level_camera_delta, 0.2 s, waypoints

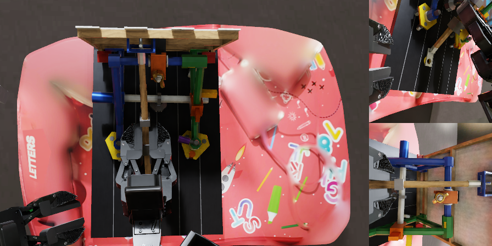R -14 728 89, -4 50 87, 100 0 5, 12. L -145 783 -65, 72 67 20, 27 0 -96, 21. Camera 858, 8 99 14, 100 -8 0

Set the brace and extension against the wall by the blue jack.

R499500500500499500488 L500501500500500500501
